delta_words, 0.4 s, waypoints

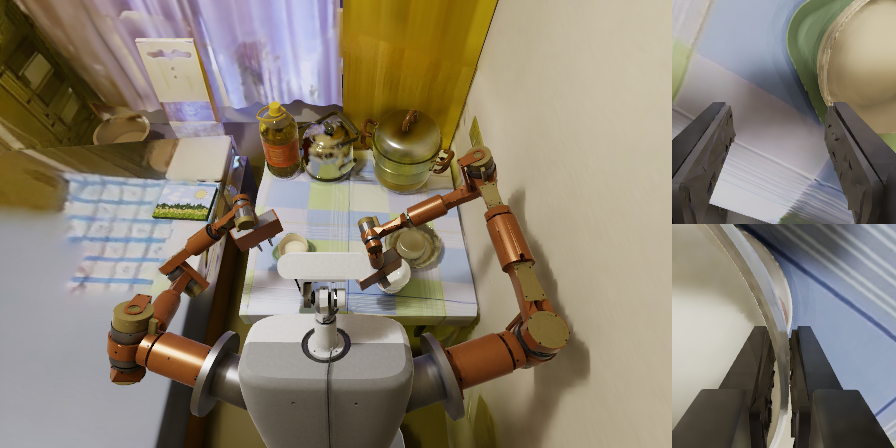R 123 1174 516, 14 99 7, -86 15 -49, 4. L -278 1119 630, 6 100 4, 87 -7 49, 32. Camera 1265, -2 84 54, 100 2 0

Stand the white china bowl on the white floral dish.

R left 1 down 25 away 2 tipaway 0 close 4 L right 0 open 1
